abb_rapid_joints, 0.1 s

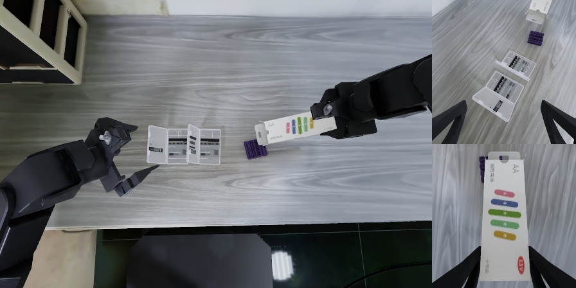R joints -92 37 109 -52 -30 74 1, 645 -294 130, -1 29 -96, 99 15 3, 54. L joints 35 -29 -30 98 55 -25 -69, 583 96 149, 36 -63 -68, -87 -50 0, 90. Torso joints 129. Base. Camera 507 -40 636, 17 -3 -98, -1 -100 3
T_ROB_R: MoveAbsJ [-91.6,37.2,108.7,-52.1,-30.1,74.2,0.6], vmax, fine, tool0;
T_ROB_R: g_MoveTo 54.1;
T_ROB_L: MoveAbsJ [34.9,-29.2,-29.7,97.6,55.0,-25.2,-68.7], vmax, fine, tool0;
T_ROB_L: g_MoveTo 90.3;
Set_torso [128.5];
Set_base [0.0,0.0,0.0];

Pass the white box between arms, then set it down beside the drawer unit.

T_ROB_R: MoveAbsJ [-91.6,37.2,108.7,-54.0,-40.4,71.5,7.7], vmax, fine, tool0;
T_ROB_R: g_MoveTo 50.8;
T_ROB_L: MoveAbsJ [37.4,-29.4,-30.7,93.5,57.5,-30.9,-67.8], vmax, fine, tool0;
T_ROB_L: g_MoveTo 89.9;
